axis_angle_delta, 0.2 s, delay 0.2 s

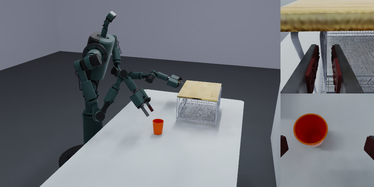R 504 -482 150, 57 -24 -78, -29 -95 9, 85. L 792 19 148, 92 -28 -29, -29 -96 -1, 12. Base. Camera 494 -2086 855, -3 94 -34, 100 3 0

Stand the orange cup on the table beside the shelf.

right position: 0.0 0.0 0.0; rotation: 0.69 -0.73 -0.02 0.1; gripper: 8.6
left position: -2.3 0.7 0.9; rotation: -0.47 -0.86 0.20 0.6; gripper: 1.1
base: 0.0 0.0 0.0
